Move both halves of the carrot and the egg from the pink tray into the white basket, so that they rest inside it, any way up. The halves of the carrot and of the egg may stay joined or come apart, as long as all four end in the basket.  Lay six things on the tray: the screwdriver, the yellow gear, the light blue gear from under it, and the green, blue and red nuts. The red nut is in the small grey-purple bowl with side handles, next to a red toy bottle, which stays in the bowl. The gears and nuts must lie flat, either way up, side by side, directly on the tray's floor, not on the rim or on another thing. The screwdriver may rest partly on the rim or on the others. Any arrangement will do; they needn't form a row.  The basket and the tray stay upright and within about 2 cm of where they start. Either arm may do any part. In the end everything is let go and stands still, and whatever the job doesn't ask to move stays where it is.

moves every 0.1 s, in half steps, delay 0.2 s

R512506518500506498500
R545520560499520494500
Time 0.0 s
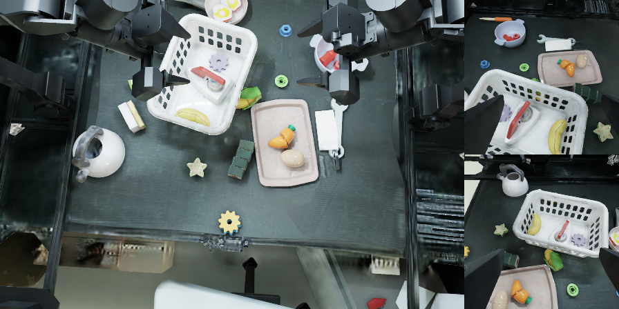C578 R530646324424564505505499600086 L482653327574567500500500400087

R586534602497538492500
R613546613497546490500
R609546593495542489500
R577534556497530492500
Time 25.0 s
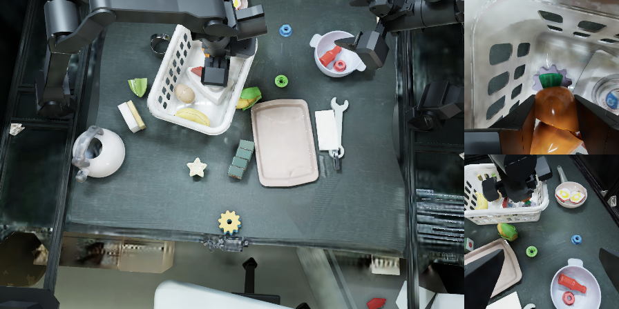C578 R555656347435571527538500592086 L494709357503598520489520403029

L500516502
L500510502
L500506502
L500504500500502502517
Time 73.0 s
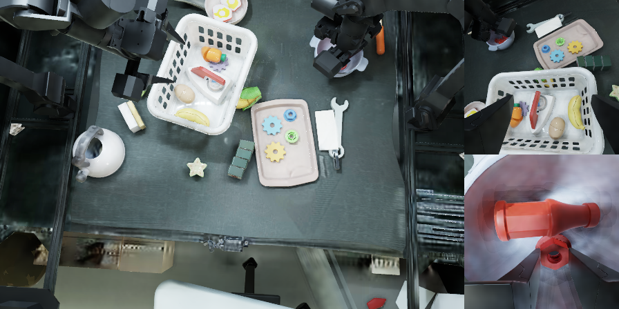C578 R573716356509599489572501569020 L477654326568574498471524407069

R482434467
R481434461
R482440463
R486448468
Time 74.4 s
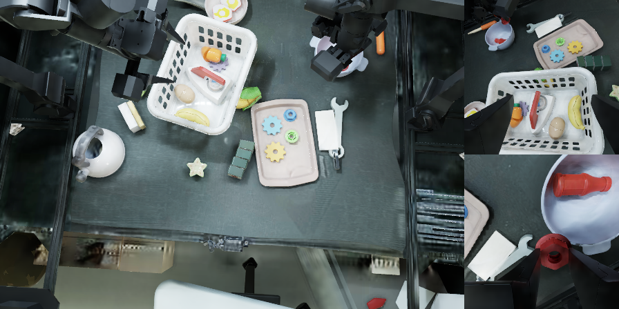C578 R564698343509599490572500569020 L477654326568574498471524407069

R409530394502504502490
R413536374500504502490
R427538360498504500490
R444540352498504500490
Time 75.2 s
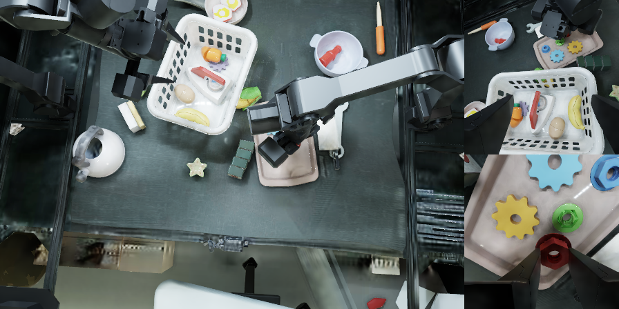C578 R538712294509599489576500565020 L477654326568574498471524407069

R499506476
hold
hold
hold
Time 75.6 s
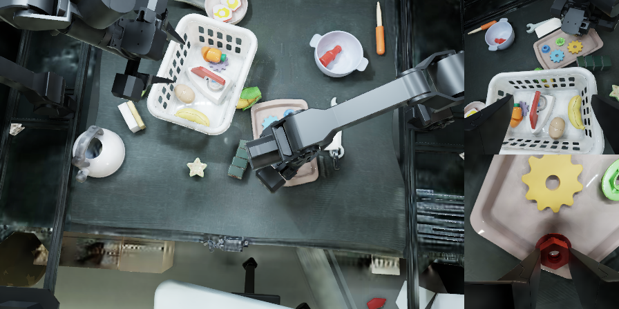C578 R537715287509599489576501565020 L477654326568574498471524407069

hold
R498512500
R498524498
R500528498
R500524498
R500518500
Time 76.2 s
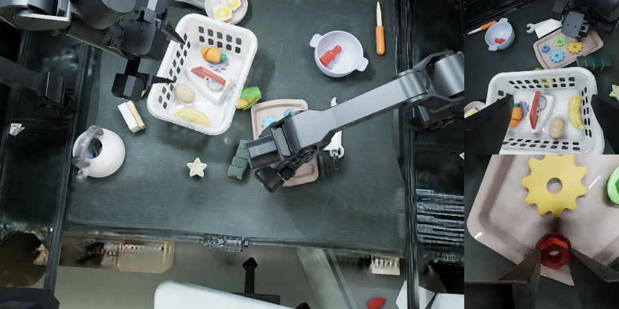C578 R537718286509599489576501565020 L477654326568574498471524407069

R500516498
R502510500
R500508500
R502504500500500500516
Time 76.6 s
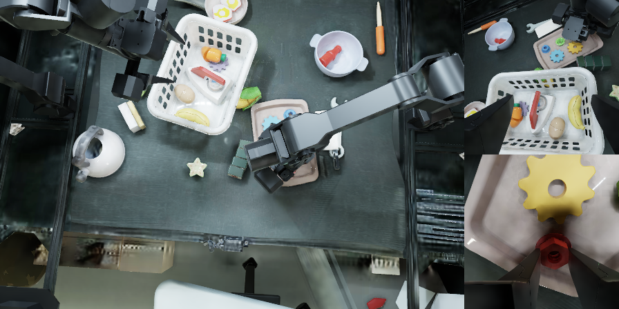C578 R537721286509599489576501565020 L477654326568574498471524407069

R502502500500500498516
R500502500500500498512
hold
hold
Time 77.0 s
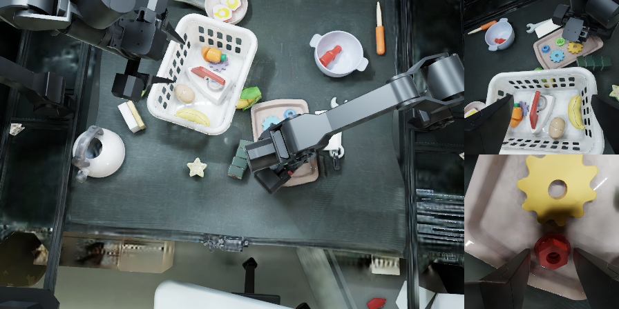C578 R537721286509599489576501565035 L477654326568574498471524407069

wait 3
R500496502
R500490500
R498476502
R498462504
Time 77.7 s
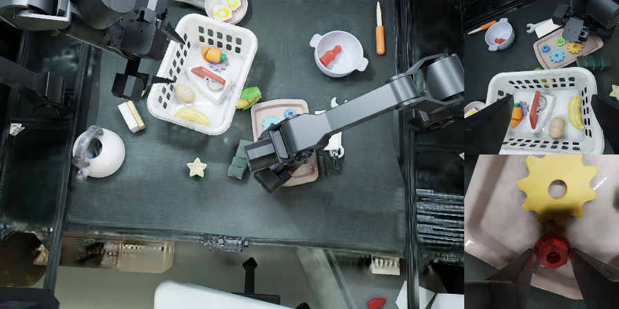C578 R537721286509599489576500565033 L477654326568574498471524407069

R502450512500500502511
R505444523500500500511
R512438532500500500506
R517434538
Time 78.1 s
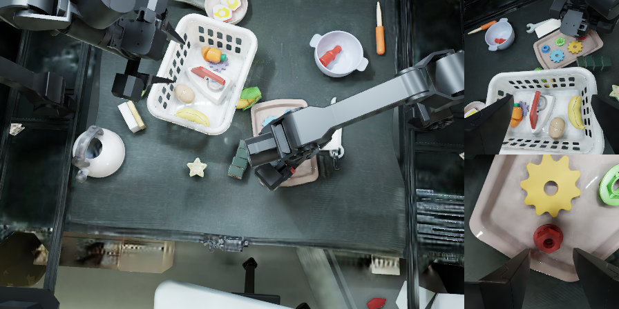C578 R537712289509599489576501565046 L477654326568574498471524407069

R522434545
R522434547
R522436545
R523440543
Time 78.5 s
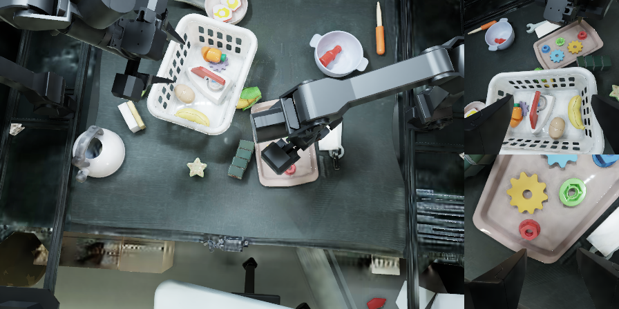C578 R541699297509599488576501564044 L477654326568574498471524407069

R519448537
R516456532
R508474519
R503492506
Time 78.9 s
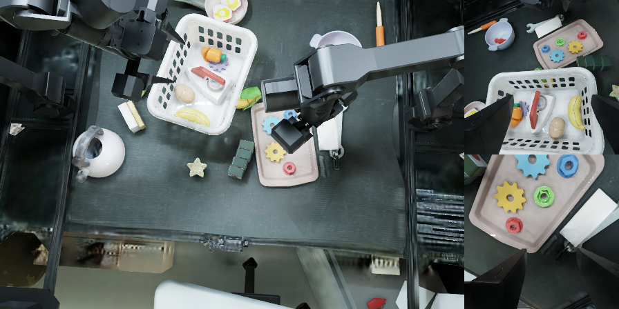C578 R544688305509599488577501564044 L477654326568574498471524407069

hold
hold
hold
hold
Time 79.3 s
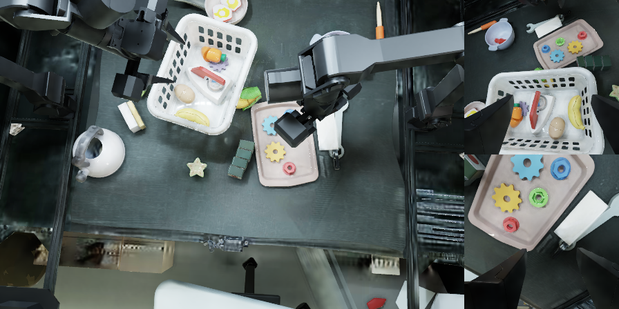C578 R545687306509599488576501565044 L477654326568574498471524407069

R499500506
R497504520502502500500
R497510542502506500500
R498516564502512500500
R501520585500516500500
R507524602500518500500
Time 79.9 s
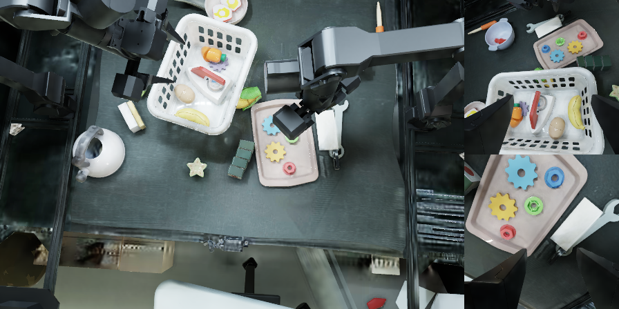C578 R544689313508599488579501561044 L477654326568574498471524407069

R518528615500518500500
R529532623502520500500
R544534627502524500500
R558534628502524500500
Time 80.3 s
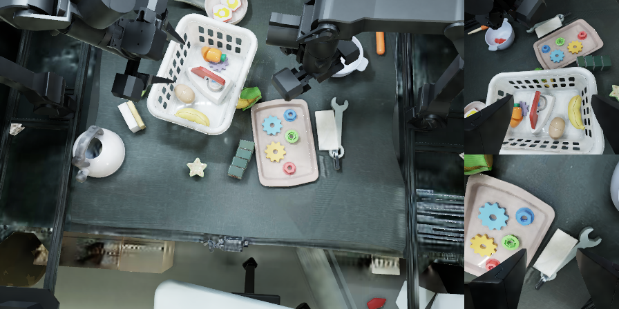C578 R548694336506599487587501550044 L477654326568574498471524407069

R573534624500524500500
R586536618500526500500
R597536605500526498500
R605536590500524498500
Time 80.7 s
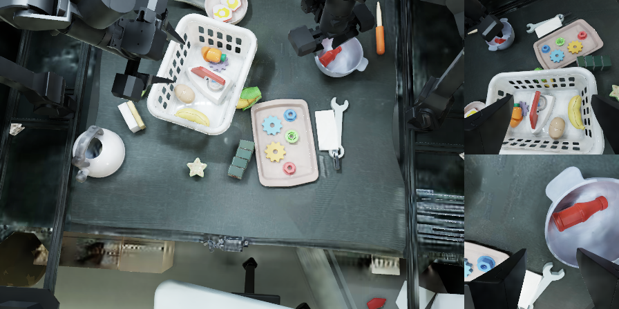C578 R562701361504599487594501534044 L477654326568574498471524407069

R607532576500524500500
R607530562500522500500
R603528547500520500500
R595526532500518500500
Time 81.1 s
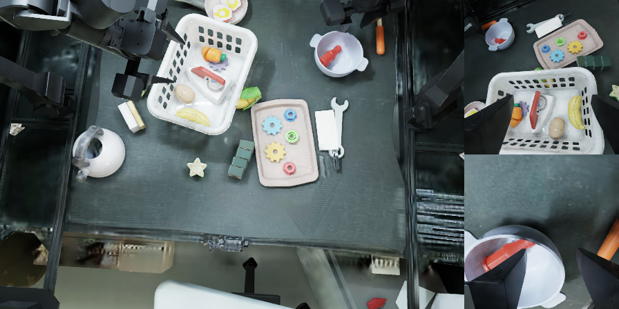C578 R583708377501599486599501516044 L477654326568574498471524407069

R582522523500516500500
R567518513498512498500
R547512508498510500500
R528508504
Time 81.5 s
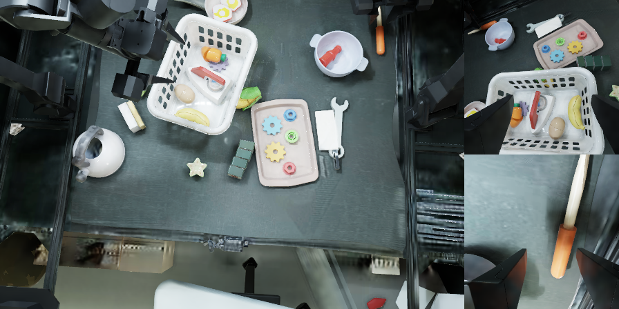C578 R600712382500599486600501505044 L477654326568574498471524407069

R512504502
hold
hold
hold
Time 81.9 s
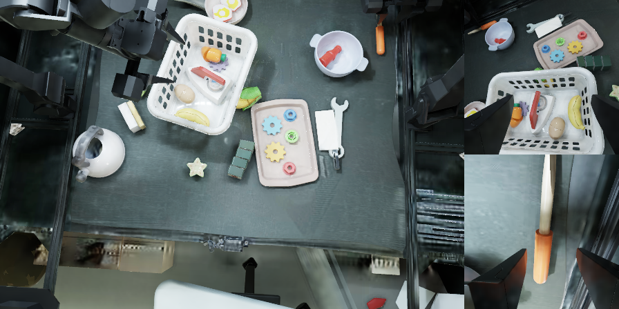C578 R604713383500599486600501503044 L477654326568574498471524407069

hold
R497510494500504500500
R492518487500508500500
R493516489500508500500
R494518487500508500500
R494520485500508500500
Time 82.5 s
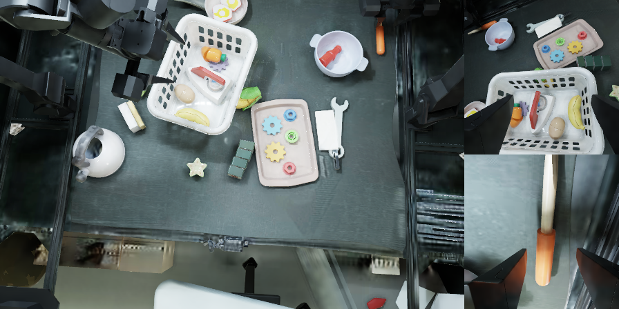C578 R603716381500599485600500499044 L477654326568574498471524407069

R495518489500506500500
R497516496
R498518498
R500518498
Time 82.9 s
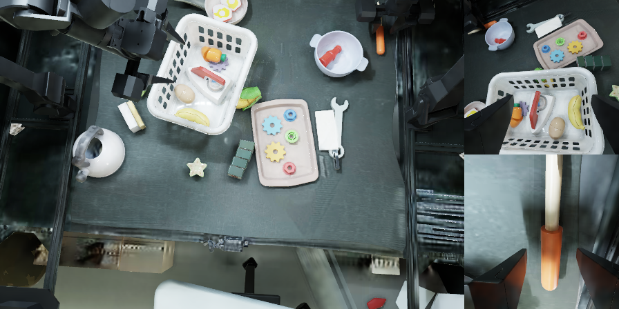C578 R602719379499599486600500496044 L477654326568574498471524407069

R501514496
R500510498
R500508498
R500504498500502500465
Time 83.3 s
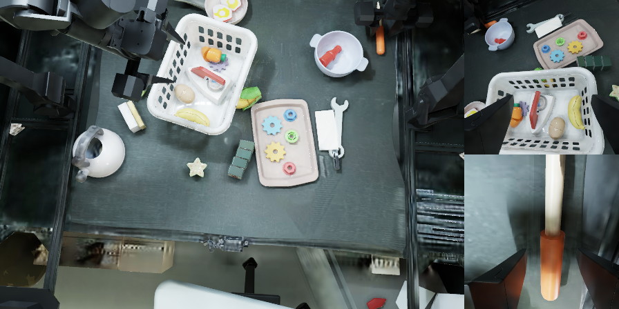C578 R602722378499599486600500496044 L477654326568574498471524407069

R500500500500502500465
R498500500500500500479
R500500500500500500494
R500500502500500500495
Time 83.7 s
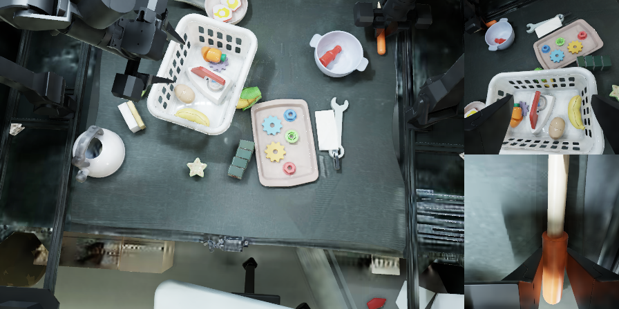C578 R602723378499599486600500495016 L477654326568574498471524407069

R500500500500500500495
R498494500500500500504
R500490500
R500474500
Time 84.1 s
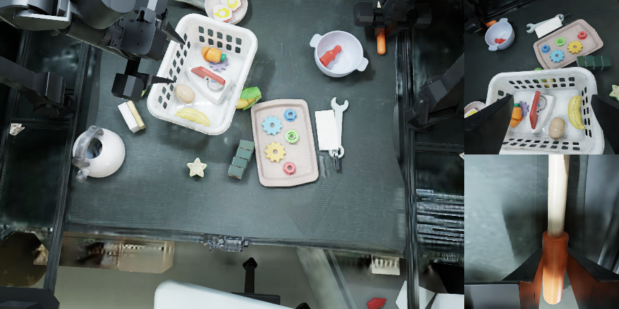C578 R602722378499599486600500495016 L477654326568574498471524407069

R500462498
R493448491
R488440480
R481434471
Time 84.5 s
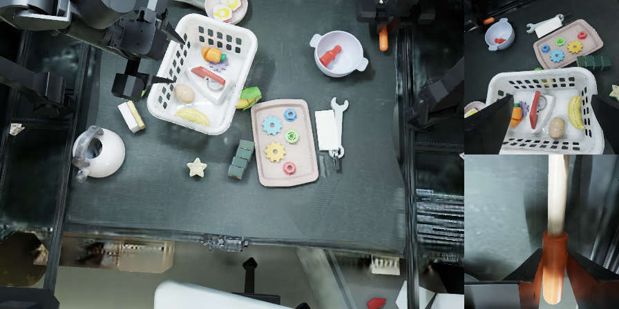C578 R601716378499599486600500495016 L477654326568574498471524407069

R476432465
R475434462
R475436462
R478444465
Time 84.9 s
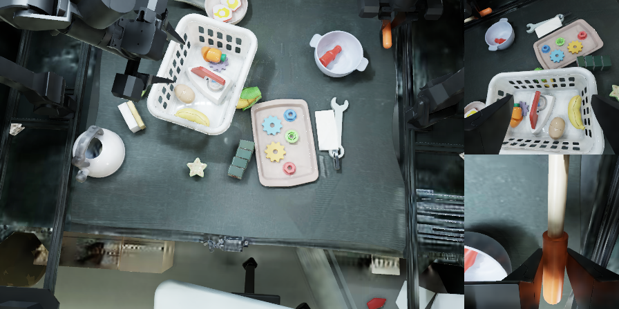C578 R597702371499599486600500496016 L477654326568574498471524407069

R480452469
R490474483
R497492496
hold
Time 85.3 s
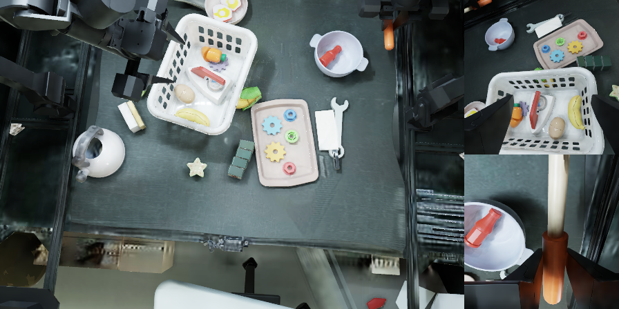C578 R593693365500599486600500495016 L477654326568574498471524407069

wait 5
R496500499
R480502495498500500500
R461504489496500499500
R442508482492500497500
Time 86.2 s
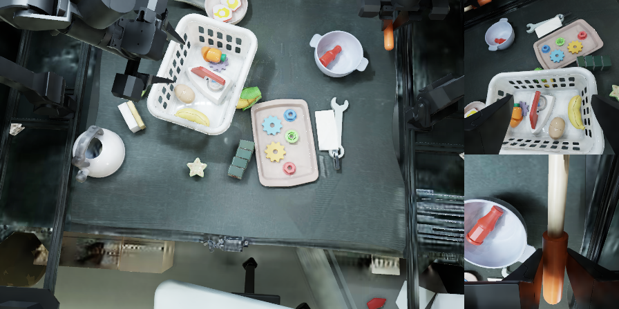C578 R592693365500599485600499496016 L477654326568574498471524407069

R425510472493498495500
R413514459491500491500
R404518445491500489500
R402522429492500485500
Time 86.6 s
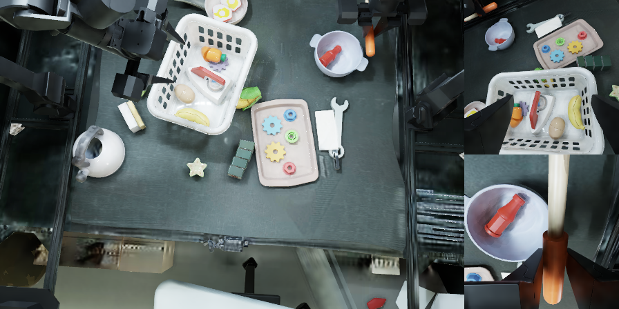C578 R577695360504598480600496497016 L477654326568574498471524407069

R402526411494498483500
R409528394496498481500
R420532381499498480500
R434534373501498478500
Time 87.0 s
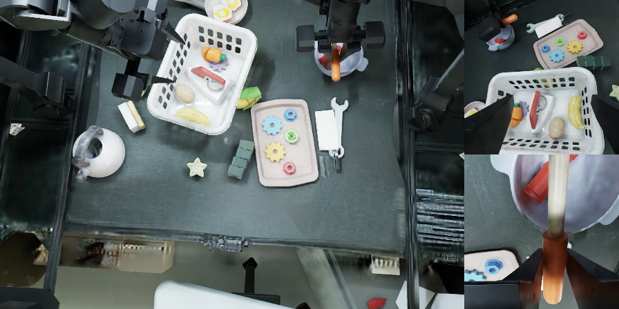C578 R558701343515596476599484498016 L477654326568574498471524407069

R448534370503498480500
R464534372505498480500
R477532378508498483500
R490530392508498485500
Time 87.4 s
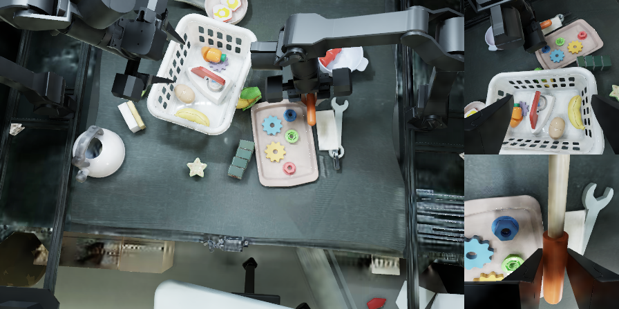C578 R547708317530593478595469499016 L477654326568574498471524407069

R497524411507498489500
R502520434507500491500
R503510460505500495500
R502504486
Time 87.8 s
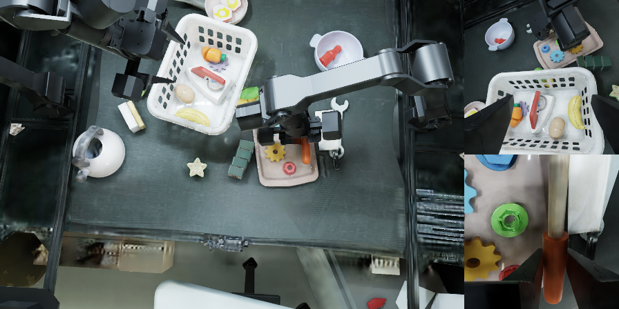C578 R546713298538591484592461499016 L477654326568574498471524407069

hold
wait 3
R500512500
R502524498
R502520500
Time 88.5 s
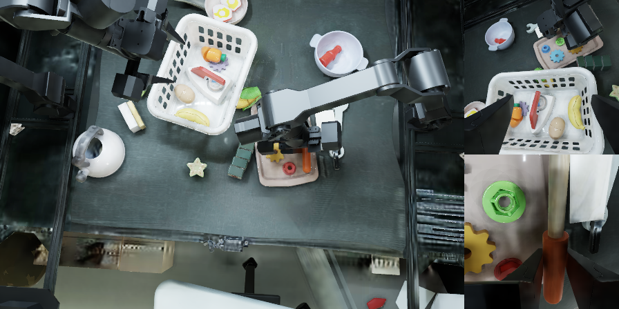C578 R546714296539591485592460498016 L477654326568574498471524407069

R500516500
R500516500
R500518500
R502514500
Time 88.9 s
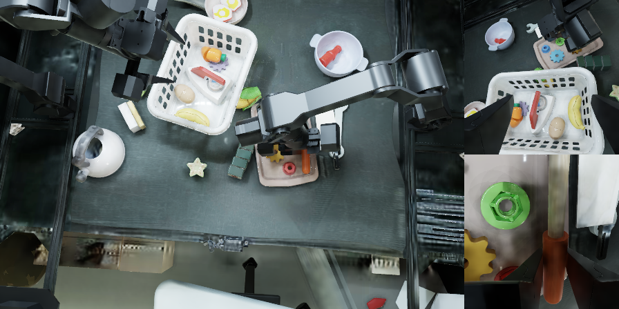C578 R546718296539591485592460498016 L477654326568574498471524407069

R500508500
R500506500
R500504500500500500514
R500502500500500500513
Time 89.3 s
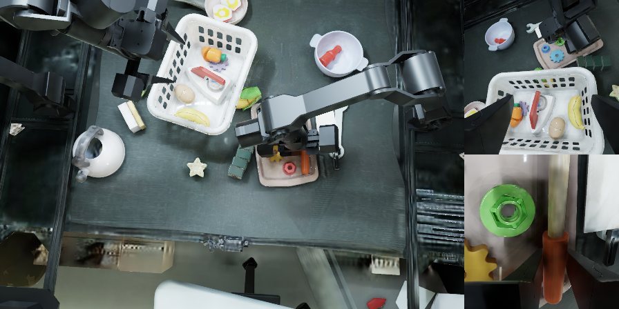C578 R547720296539591485592460498016 L477654326568574498471524407069

R500500500500500500509
hold
hold
hold
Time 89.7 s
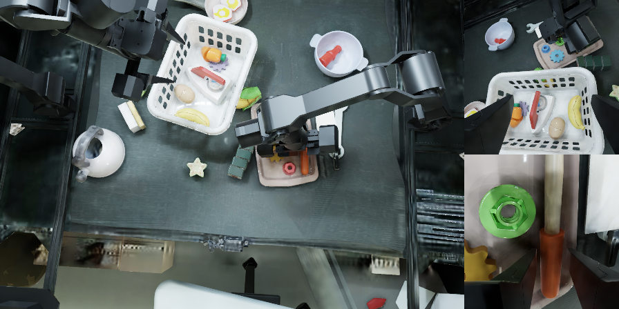C578 R547721296539591485592460498027 L477654326568574498471524407069

hold
R502494500
R500490500
R500476500
R500464500
R508452503497500506540
R518446504497500510540
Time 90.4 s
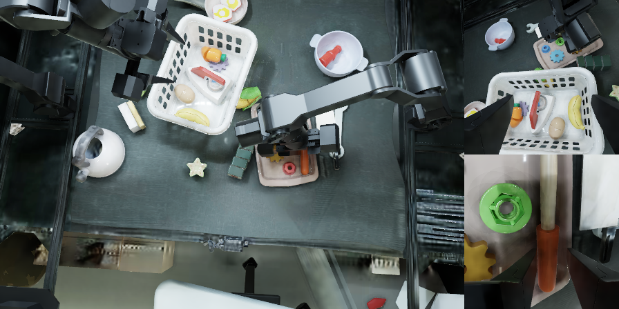C578 R547717296539591485592460498027 L477654326568574498471524407069

R529442508496500514529
R537440511496500514508
R541440511496500512500
R541442511496500512500
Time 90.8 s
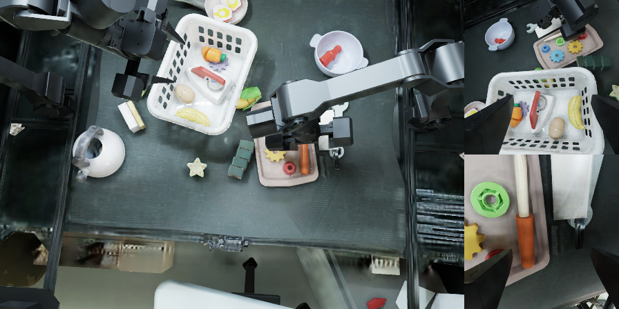C578 R551705298531593483595468499071 L477654326568574498471524407069

R537452511497500510500
R531458510497500510500
R517476506
R506492503
